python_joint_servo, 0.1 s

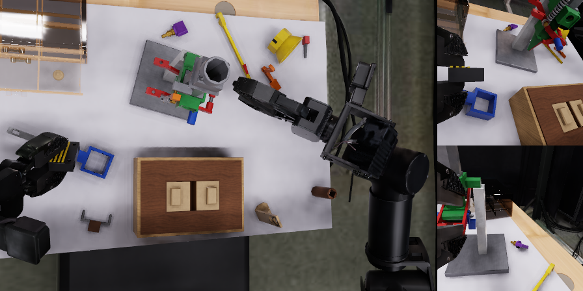R joints -3 -27 1 -118 -135 46 -54, 420 -58 196, 45 76 -46, -13 -46 -88, 27. L joints 0 116 -45 -132 17 -15 2, 307 248 135, 43 -60 -67, -84 0 -54, 18. Camera 292 202 876, 4 -30 -95, -1 -95 30
right.servo_j([-0.061, -0.476, 0.019, -2.064, -2.359, 0.807, -0.937])
right.gripper.move(0.027)
left.servo_j([-0.003, 2.033, -0.792, -2.310, 0.302, -0.266, 0.042])
left.gripper.move(0.018)

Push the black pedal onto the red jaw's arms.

right.gripper.move(0.026)
left.servo_j([-0.008, 1.940, -0.767, -2.286, 0.167, -0.241, 0.138])
left.gripper.move(0.000)
